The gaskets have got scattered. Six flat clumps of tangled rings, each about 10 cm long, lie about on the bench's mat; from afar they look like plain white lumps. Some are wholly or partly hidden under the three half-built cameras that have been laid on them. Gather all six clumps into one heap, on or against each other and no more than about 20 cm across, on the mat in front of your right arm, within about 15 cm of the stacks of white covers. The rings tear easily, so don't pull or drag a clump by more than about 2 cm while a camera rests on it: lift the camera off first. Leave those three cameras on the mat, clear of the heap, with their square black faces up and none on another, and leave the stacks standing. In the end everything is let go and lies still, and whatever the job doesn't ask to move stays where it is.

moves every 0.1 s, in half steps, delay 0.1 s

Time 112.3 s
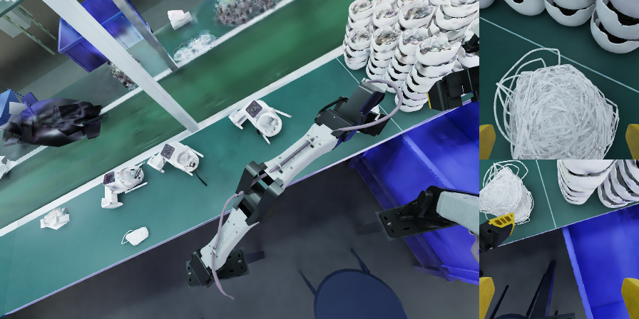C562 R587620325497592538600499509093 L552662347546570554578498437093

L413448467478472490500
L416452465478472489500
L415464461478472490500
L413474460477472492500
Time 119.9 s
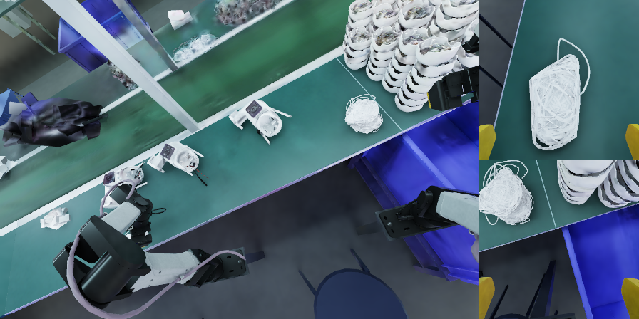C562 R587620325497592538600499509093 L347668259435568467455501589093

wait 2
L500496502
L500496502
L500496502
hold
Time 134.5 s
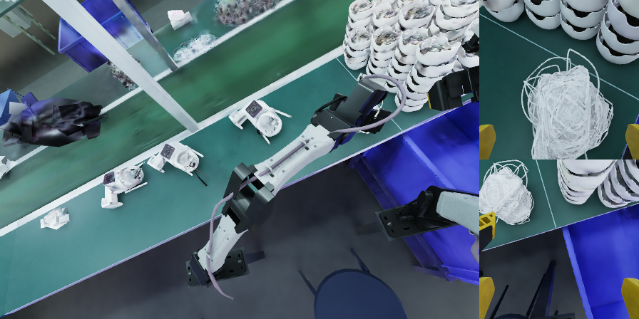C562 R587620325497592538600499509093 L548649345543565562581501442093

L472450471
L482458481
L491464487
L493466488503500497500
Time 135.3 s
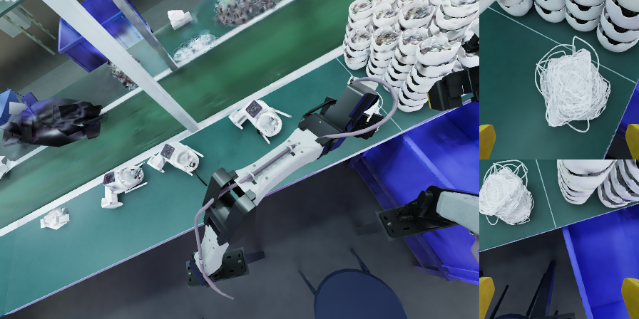C562 R587620325497592538600499509093 L541644340543566561581501442093

L501470496
L501472496
L501472496
L503474497
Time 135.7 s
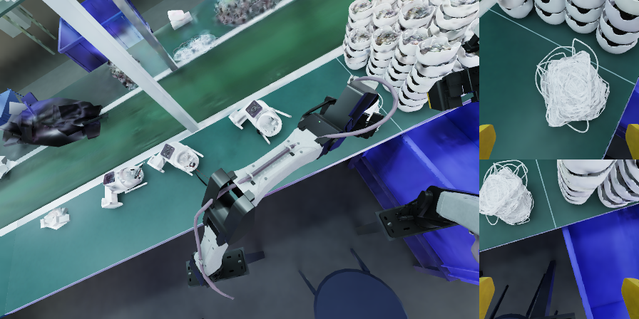C562 R587620325497592538600499509093 L541643339543566562581501442093

L503484497
L503494497
hold
hold
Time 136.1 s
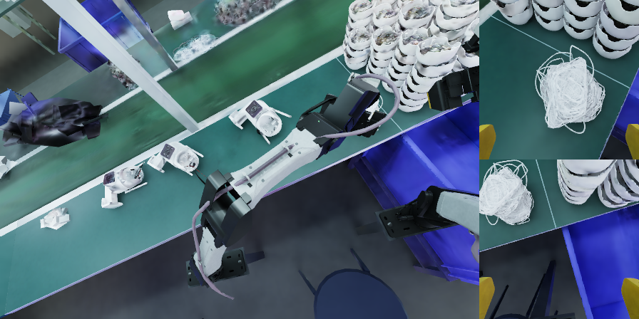C562 R587620325497592538600499509093 L542640339544565562581501442093

hold
hold
hold
hold
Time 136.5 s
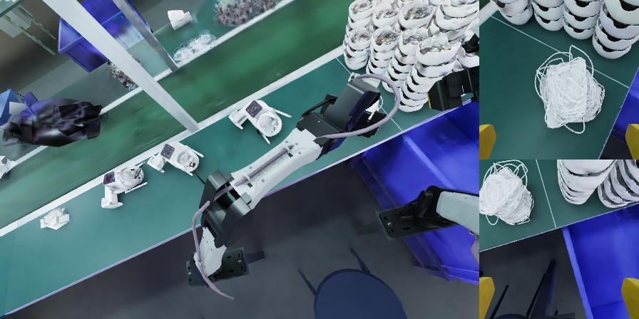C562 R587620325497592538600499509093 L542640339544565562581501442093

hold
hold
hold
hold
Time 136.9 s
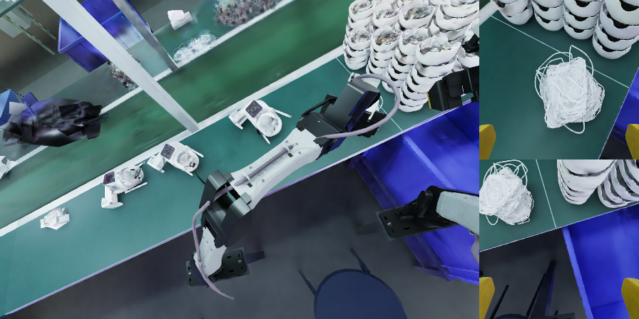C562 R587620325497592538600499509093 L542640339544565562581501442093

hold
hold
hold
hold
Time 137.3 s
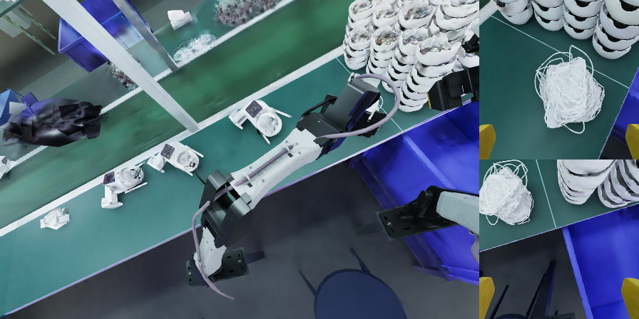C562 R587620325497592538600499509093 L542640339544565562581500442093

done
